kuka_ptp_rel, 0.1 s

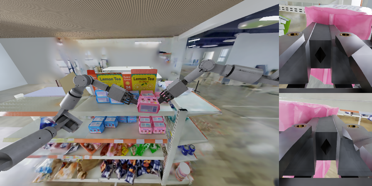R joints 17 39 5 -90 120 61 54, 578 -125 483, 12 66 -74, 11 -75 -65, 0. L joints 19 72 -64 -92 -84 79 -79, 571 28 486, 0 -87 -49, 5 -49 87, 0. Torso joints 150. Base. Camera 96 -1 791, 90 2 -43, 1 -100 -1

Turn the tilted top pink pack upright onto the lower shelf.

R: PTP_REL {A1 0.03, A2 -0.06, A3 -0.34, A4 -1.17, A5 -0.58, A6 -1.05, A7 1.12}
L: PTP_REL {A1 1.32, A2 -0.25, A3 -0.49, A4 -0.85, A5 -0.14, A6 -0.46, A7 0.78}
